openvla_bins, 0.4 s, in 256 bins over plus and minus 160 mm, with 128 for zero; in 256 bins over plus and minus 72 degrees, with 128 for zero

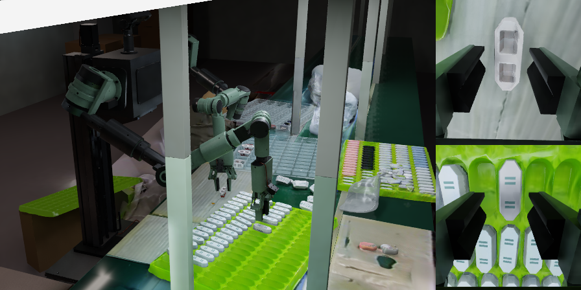R 148 230 1608, 4 93 36, -50 33 -80, 34. L 22 168 1902, 7 94 33, -98 1 19, 35. Camera 846, 0 -94 -34

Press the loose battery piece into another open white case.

102 100 187 128 119 125 255 146 103 125 125 127 128 253
